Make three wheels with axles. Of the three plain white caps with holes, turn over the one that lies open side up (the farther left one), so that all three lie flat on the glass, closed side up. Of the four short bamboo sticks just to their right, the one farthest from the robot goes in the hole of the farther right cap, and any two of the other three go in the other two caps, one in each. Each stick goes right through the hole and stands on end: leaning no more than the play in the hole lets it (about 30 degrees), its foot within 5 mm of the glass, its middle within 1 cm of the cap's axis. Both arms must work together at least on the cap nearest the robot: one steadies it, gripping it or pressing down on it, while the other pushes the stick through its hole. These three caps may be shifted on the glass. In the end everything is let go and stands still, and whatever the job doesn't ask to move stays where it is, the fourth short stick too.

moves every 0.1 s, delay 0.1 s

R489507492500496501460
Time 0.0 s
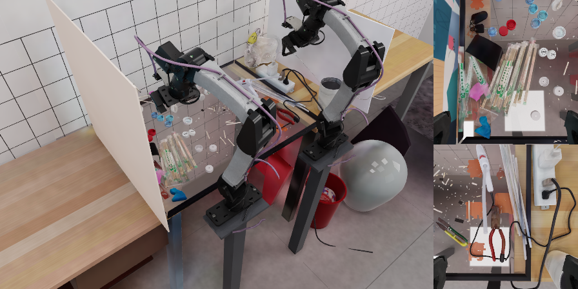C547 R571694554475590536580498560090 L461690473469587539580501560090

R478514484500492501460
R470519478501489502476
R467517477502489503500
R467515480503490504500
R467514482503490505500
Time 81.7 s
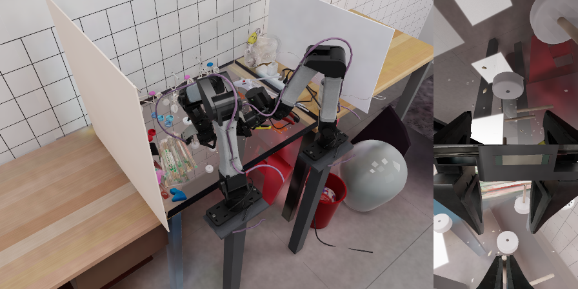C547 R504751498415551484483502598003 L493759496533594506480501598056

R500491501501498505500
R500491501501498505500
R500492500502498505500
R500492500502498505500
R500492500501498505500
R500492500501498505500
R500492500501498505500
R500492500501498505500
R500491500502498505500 L500505500
R500492500502498505500 L500510501
R499492500501498504500 L500513501
R498492500501499504500 L500512502
R498492500501499504500 L499509503
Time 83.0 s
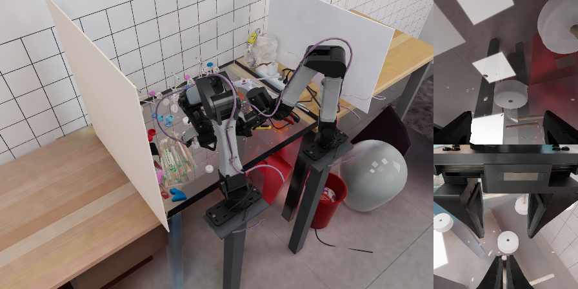C547 R505750498415550483482502598003 L494762496534594505479503598056

R498493500501499504500 L499508504
R499493500501499503500 L499508503
R499494500501499503500 L500509502
R499495500 L500507502
R499494500 L500504502
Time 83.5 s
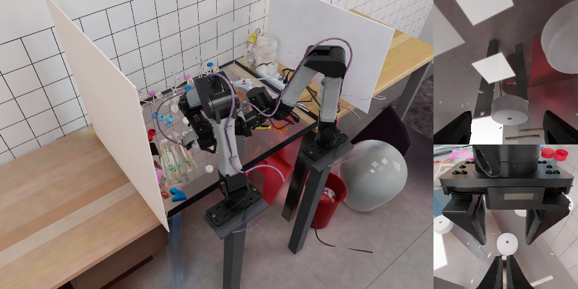C547 R504750498414549483482501598003 L494766496534594505479502598056

R499495500 L500501503
R500495500 L500500502
R500495500
R500495500
R499494500
R499494500
R499495500
R499495500
R499495500
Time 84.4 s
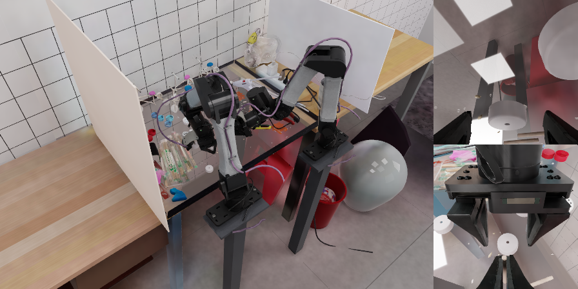C547 R504750498414548483481501598003 L494766497533594506479501598056

R500495500
R500496500
R500496500
R499495500
R499495500
R499495500
R499495500
R499495500
R499495500
R499496500
R500497501
R500497501
R500498501
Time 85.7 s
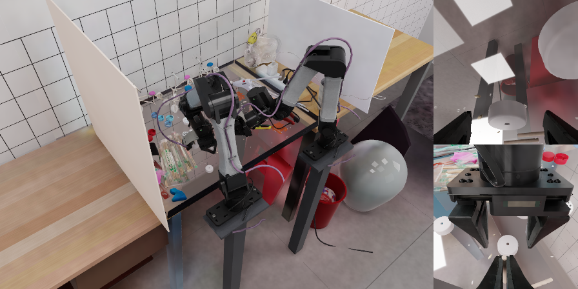C547 R504749498414548483481500598003 L494766497533594506479501598056

R500497500
R500497500
R492502499500500502500 L500500500500500500495
R485507497499500503500 L500500500500500500495
R479511497499500503500 L500500500500500500492
R476510498499501503500 L500500500500500500492
R479500497499501504500 L500500500500500500492
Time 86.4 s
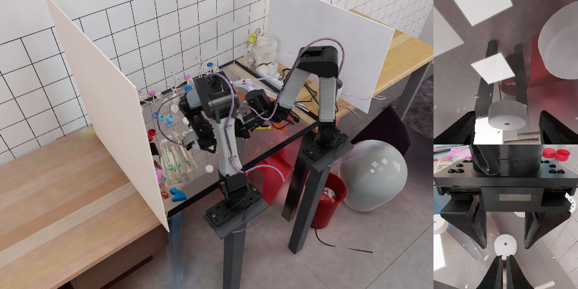C547 R502753498414547482480500598003 L494766497533594506479501598048

R481495497499501504500 L500500500500500500492
R483496499499502503500 L500500500500500500492
R483500498 L500500500500500500492
R484503498 L500500500500500500492
R488503499 L500500500500500500492
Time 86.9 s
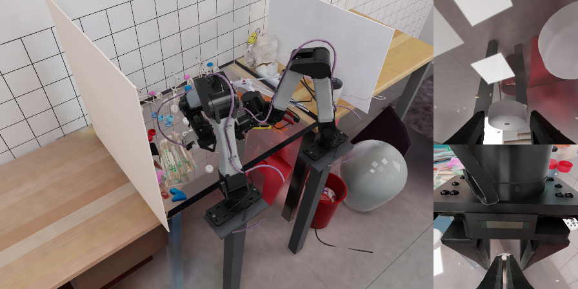C547 R497752497412544481479499598003 L494766497533594506479501598036

R489504500 L500500500500500500492
R490506500 L500500500500500500492
R490509499 L500500500500500500492
R491509498 L500500500500500500495
R492506499 L500500500500500500506
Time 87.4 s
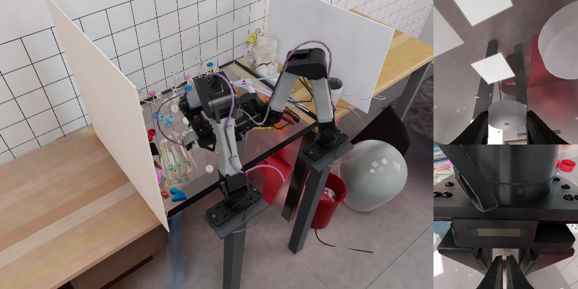C547 R495754497412544481479500598003 L494766497533594506479501598029

R492503500
R493501501
R493501501
R494502500
R494502500
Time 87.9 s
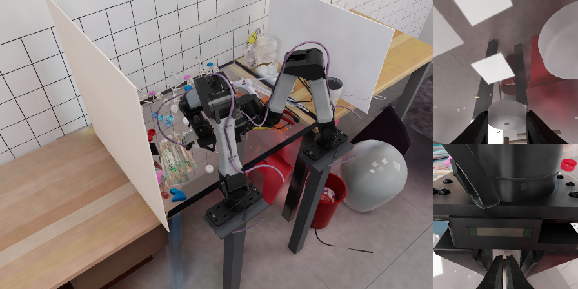C547 R494755496412543481479499598003 L494766497533594506479501598029

R494502500
R494502500
R494502500
R494502500
R494502500
R494502500
R495503500
R498503501
R499502501
hold
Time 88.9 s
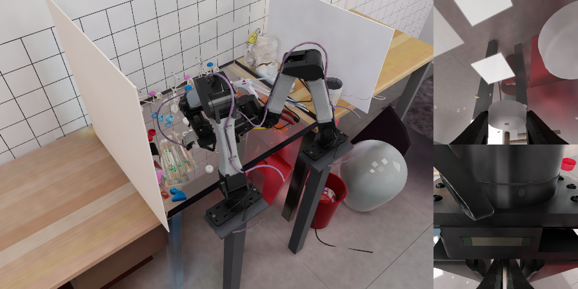C547 R493755496412544483481500598003 L494766497533594506479501598029

hold
R500501500499501499500
R500501500497502499500
R500502500496502499500
R500503500495502499500
R500504500496502499500
R500503500497501499500
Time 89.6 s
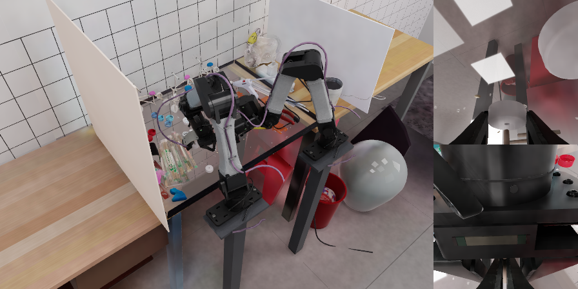C547 R493756496412544483483503598003 L494766497533594506479501598029

R500502500
R499502500
R499504500
R499505500
R500505500
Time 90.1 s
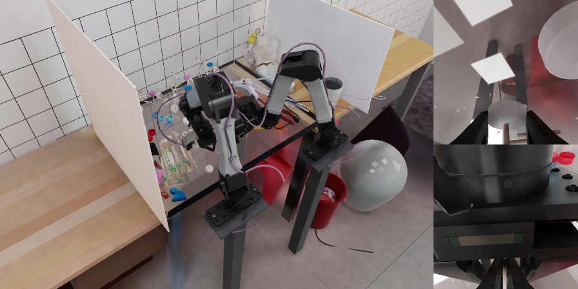C547 R492756496412543483484506599003 L494766497533594506479501598029

R501506500
R501506500
R500506500
R500504500
hold
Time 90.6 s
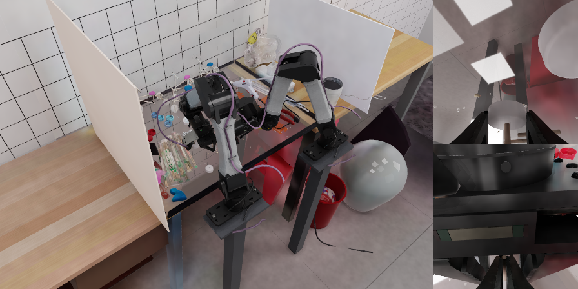C547 R492759497412544483484506599003 L494766497534594506480501598029

hold
hold
R501500500500500505500
R502500499501500509500
R504500499502500513500
R504498499503500516500
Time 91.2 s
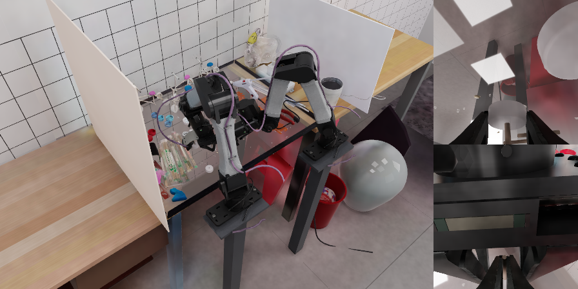C547 R492759497411542483484505599003 L494766497533594506480501598029

R503498499502500512514 L500500500500500500516
R502498499501500507509 L500500500500500500516
R502497499501500503505 L501500500500500500510
R502495499
R503498499
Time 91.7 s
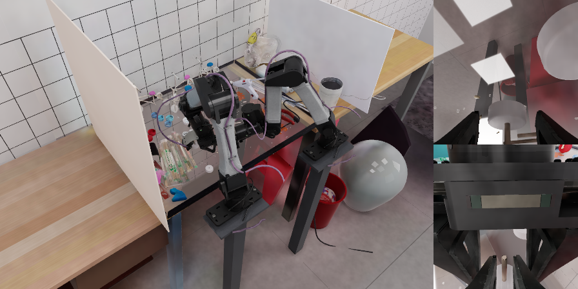C547 R492759497406530484484501599013 L493766497533594506479501598044

R504500499
R504501499
R515499501501500494500 L496489499
R527497504502500488500 L491478498
R531494505499504483500 L483466496500499500500
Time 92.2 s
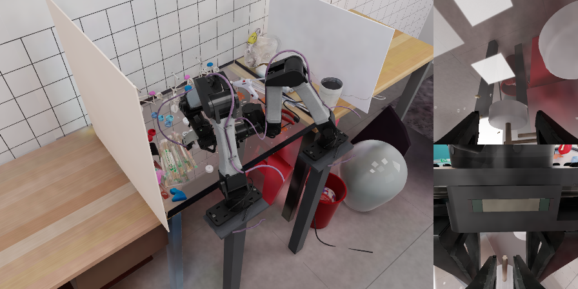C547 R494759496406531484484501599013 L494766496534594505480502598044

R528491506497507481500 L477456496502498501500
R526501507494510478510 L475457483502497501513
R529514507492512475510 L478463470501498501513
R529521507492511475507 L484472464499499500507
R529522505492511476500 L490480458
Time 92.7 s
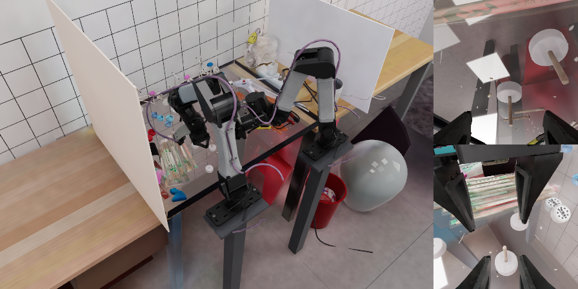C547 R500750498411543489492508599022 L485755493533594509474500597056

R528518504492511477500 L495485453498501500500
R525513504493511479500 L496487451
R524509505492512479500 L506489456500500501500
R526508505491513478500 L517493461
R529508506490514476500 L523503469500501501500
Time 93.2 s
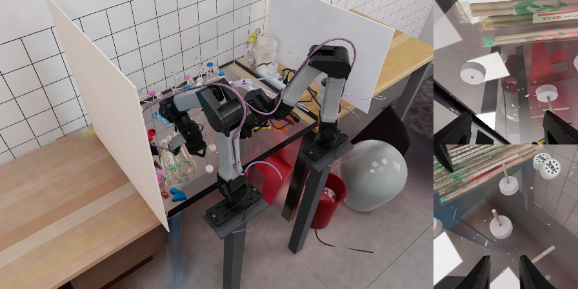C547 R507754500422562495508518598022 L484751477533594509471501596056

R532509506489515474500 L519511478
R527507510489516474500 L508520490
R523506514489516473500 L499525498502500503500
R514504515489516473500 L494516504503499504500
R509505514489516472500 L493509505503499503500
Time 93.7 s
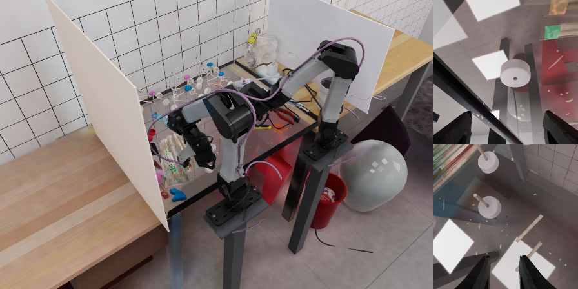C547 R510752502437578497528526592022 L492757468535593507471504596056

R508510511489516471500 L493502505502500503500
R509512508489516470500 L495501503
R510510508489516470500 L496500502
R509507508489516470500 L496500501
R510506509489516470500 L497500501
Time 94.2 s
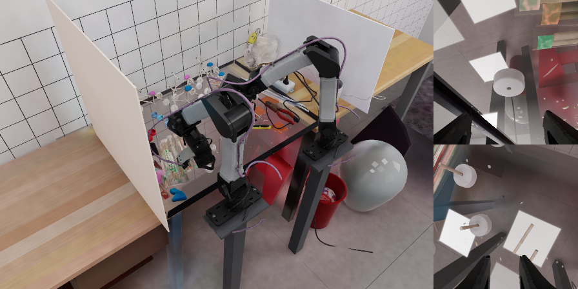C547 R503751507458591495551527582022 L491759469533594509471501596056

R511505508488516470500 L497499501
R514506506488516469500 L497499501
R516506504488516469500 L497499501
R521508499487516469500 L497499501
R526510496486516469500 L497499501
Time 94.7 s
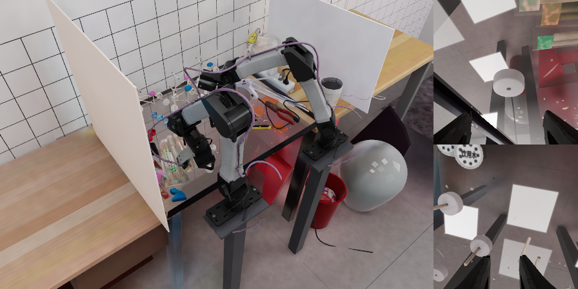C547 R496751511479597491569521569022 L491759469533594509471501596056

R530511494485516468500 L497499501
R532510493485516468500 L497499501
R531511493487513472500 L497499501
R531510492489510476500 L498499501
R530507492491507481500 L498499501
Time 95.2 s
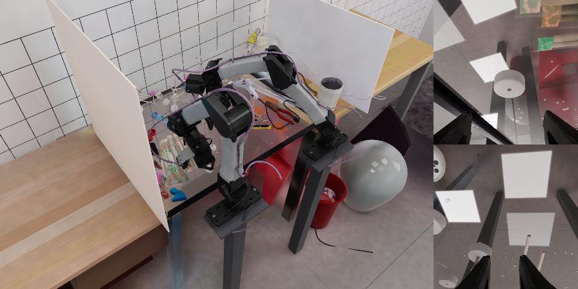C547 R495757512503598480585509552022 L491759469533594508471502596056

R526505493493505486500 L498499501
R522504494495503489500 L498499502
R520506496496502491500 L498499502
R520508496496502491500 L498499502
R520511496496501491500 L498499502
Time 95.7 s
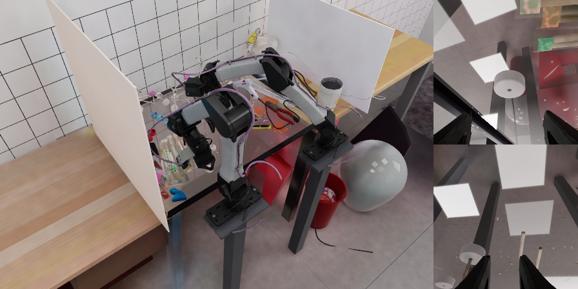C547 R498759511508597476588505548022 L491759469533594508471502596056

R519510496496501491500 L498499502
R519508496496501492500 L498499501
R519506496496501492500
R519505496496501492500
R517502497496501492500
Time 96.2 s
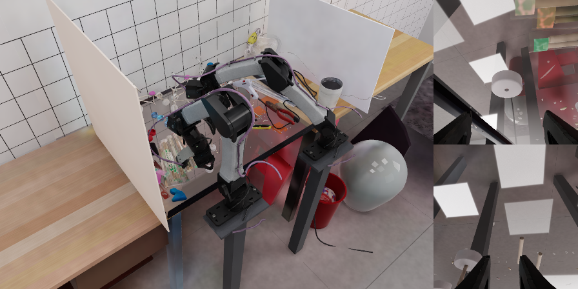C547 R498761511509597476588504548022 L490758469533594509471501596056

R518502497496501492500
R518502497496501492500
R518502497496501492500
R518502497496501492500
R518502497496501492500
R517502497497501492500
R515502497497500493500
R511501496498500495500
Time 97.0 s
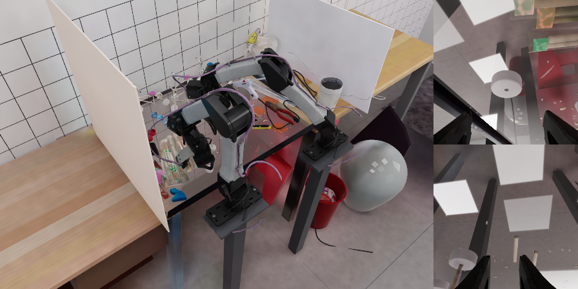C547 R500762511511596474588503547022 L490758469532594509471501596056

R508500497499500496500
R507500498499500497500
R507500498
R506500498
R506500498
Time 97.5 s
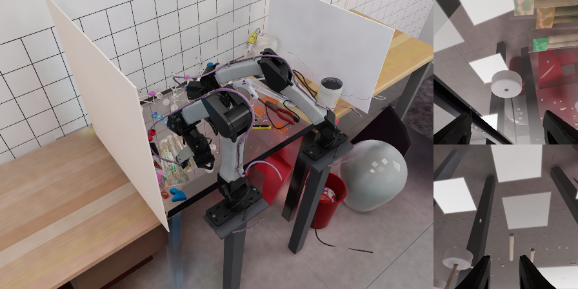C547 R501762511513595473588501547022 L490758469532594509472501596056

R505499498
R505499498
R505499498
R505499498
R505499498
R505499499
R504500499
R503500499
hold
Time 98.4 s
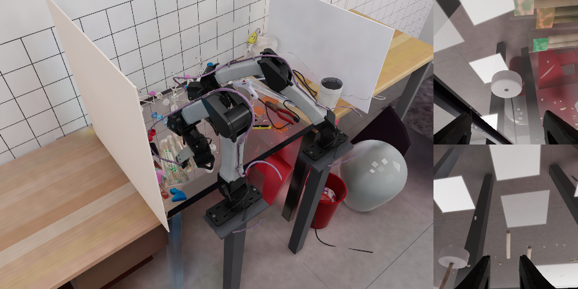C547 R502762510515595472588500547022 L490758469532594509472501596056

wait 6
R499501500
R499504500
R499505500
R498508501
R497510501
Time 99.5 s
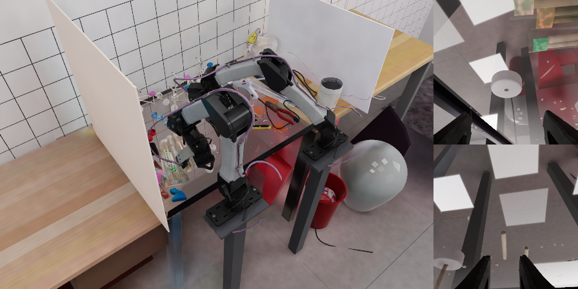C547 R503763510516595472588499547022 L490758469532594509472501596056

R496510501
R495511501
R494511502
R494513502
R495514501
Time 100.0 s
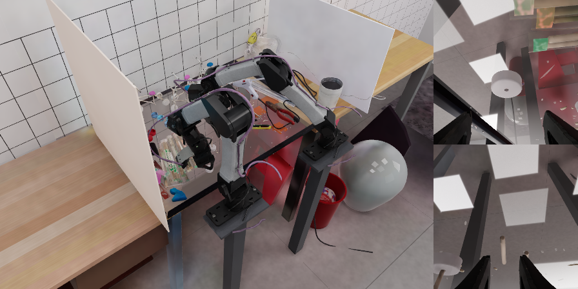C547 R503765510516595472588499547022 L490758469532594509472501596056

R496514501
R496514501
R495513501
R495513502
R495514501
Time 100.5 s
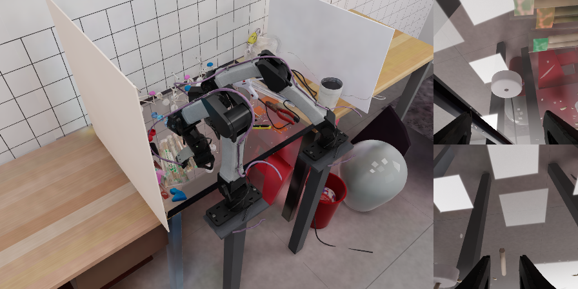C547 R503767510516595472588499547022 L490758469532594509472501596056

R496514501
R496514501
R500500500500500500500
hold
hold
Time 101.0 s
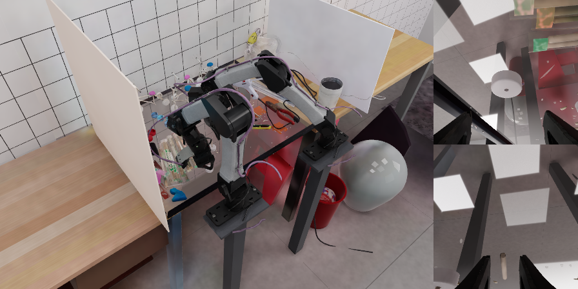C547 R503768510516594471589499546022 L490758469532594509472501596056

hold
R500501500500500500495
R500501500500500500495
R500500500500500500492
R499500500500500500492
R500501500500500500493
R499501501500500500495
